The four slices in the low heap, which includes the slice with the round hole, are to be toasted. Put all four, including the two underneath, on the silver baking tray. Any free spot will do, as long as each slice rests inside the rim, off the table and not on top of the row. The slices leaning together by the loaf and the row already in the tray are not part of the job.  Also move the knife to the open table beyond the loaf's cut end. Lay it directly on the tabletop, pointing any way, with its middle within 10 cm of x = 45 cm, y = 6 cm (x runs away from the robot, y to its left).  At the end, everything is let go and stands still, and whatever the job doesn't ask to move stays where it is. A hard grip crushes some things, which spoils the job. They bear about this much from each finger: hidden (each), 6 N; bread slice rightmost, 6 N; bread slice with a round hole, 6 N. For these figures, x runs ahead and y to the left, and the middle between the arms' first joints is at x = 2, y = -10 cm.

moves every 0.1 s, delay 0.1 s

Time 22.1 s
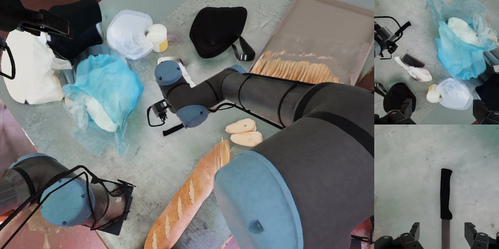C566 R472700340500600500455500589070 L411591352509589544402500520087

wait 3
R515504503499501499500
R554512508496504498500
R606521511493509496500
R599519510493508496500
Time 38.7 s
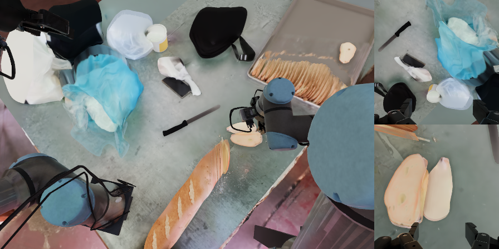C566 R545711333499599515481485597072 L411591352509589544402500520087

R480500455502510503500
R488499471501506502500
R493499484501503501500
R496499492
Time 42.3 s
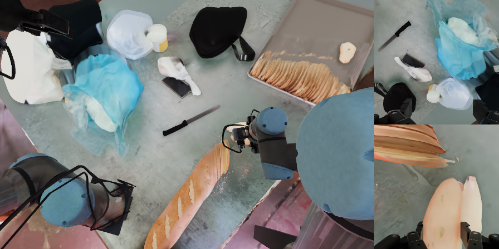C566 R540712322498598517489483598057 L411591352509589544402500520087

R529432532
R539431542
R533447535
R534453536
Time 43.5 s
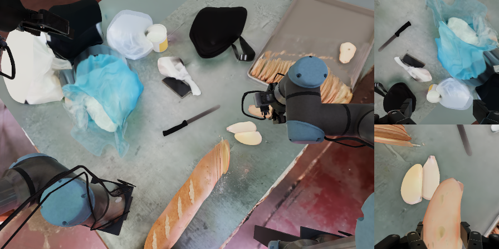C566 R556686338498598517489483598057 L411591352509589544402500520087

hold
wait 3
R500500502
R502500508500499500500
R506500519499497499500
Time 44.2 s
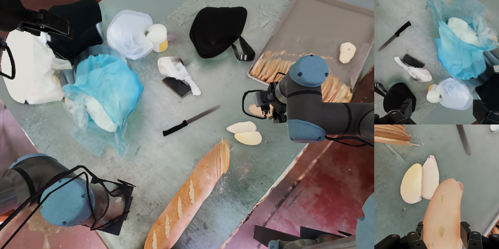C566 R556686339498598518489482598057 L411591352509589544402500520087

R512500532499495498500
R518500546498493497500
R524500559498490497500
R531501571497488496500
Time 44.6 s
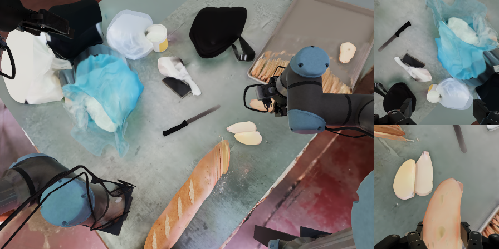C566 R559685347499599517485483597057 L411591352509589544402500520087

R537503581497486496500
R543505589496484495500
R550508595496483495500
R556511599496481495500
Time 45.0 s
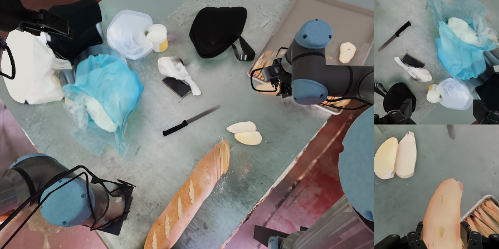C566 R568686367501599514472487595057 L411591352509589544402500520087

R562514602495480495500
R567518602495479495500
R572522600494478495500
R575527595494477495500
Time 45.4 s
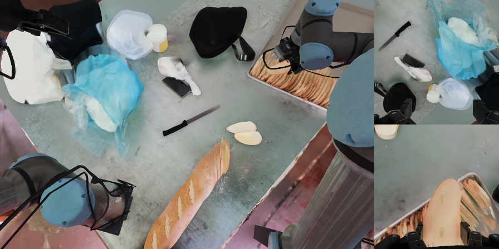C566 R582689392503599511456491589057 L411591352509589544402500520087

R578531590494477495500
R580534583494476496500
R581537575493476496500
R581540566493477497500
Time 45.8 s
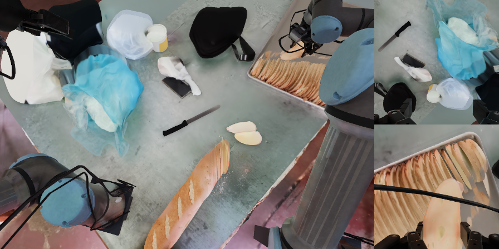C566 R601695414505600507439497579057 L411591352509589544402500520087

R579542557493477497500
R577543548493478498500
R573543539494479498500
R569542531494480499500
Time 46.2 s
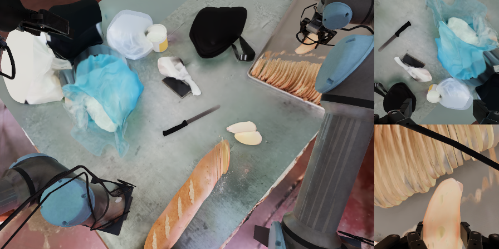C566 R620705429506600503425503566057 L411591352509589544402500520087

R564541523494481499500
R558539516494482499500
R551536510495484499500
R544532506495486500500
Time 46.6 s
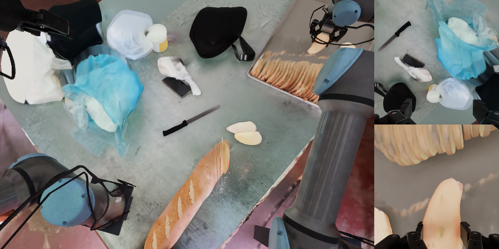C566 R635713434507600499416506554057 L411591352509589544402500520087

R536528503496488500500
R528523501497491500500
R520517499498493500500
R512512498498496500500
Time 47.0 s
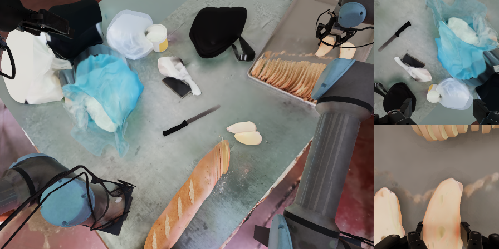C566 R643719436507600497411508545057 L411591352509589544402500520087

R507508498
R504506499
R502505499
R501504499
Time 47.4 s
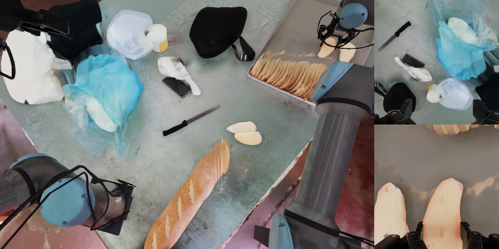C566 R645720435507600496410508544057 L411591352509589544402500520087

R500503499
R500502499
hold
hold
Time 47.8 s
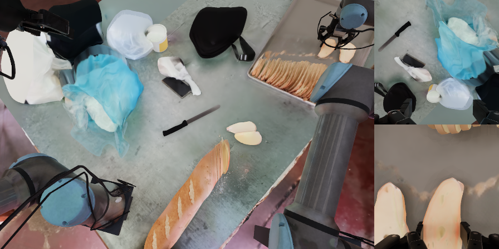C566 R645721435507600496410509543057 L411591352509589544402500520087

hold
hold
R499500500500500500515
R500499500501500500515
R500499501501500500515
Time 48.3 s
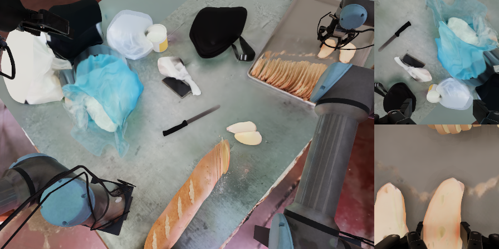C566 R645722435507600496410509543057 L411591352509589544402500520087

R500497501501500500515
R500489502
R500484501
R499469500
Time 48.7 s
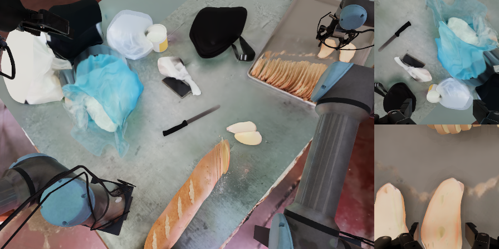C566 R645720435507600496410508544072 L411591352509589544402500520087

R498457498
R491444489
R483435481
R471432468
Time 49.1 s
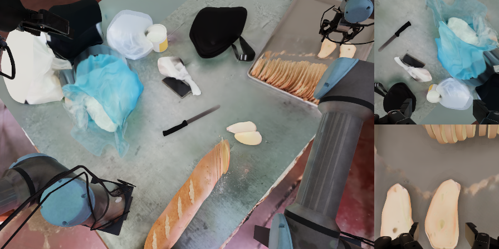C566 R644710434507600496410508544072 L411591352509589544402500520087

R460432458
R466449464
R461452459
R458452455
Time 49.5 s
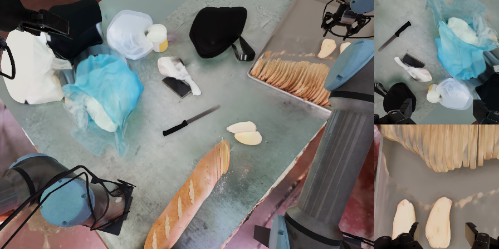C566 R636694425507600497410508544072 L411591352509589544402500520087

R459455456
R460457458
R471469469
R481480479
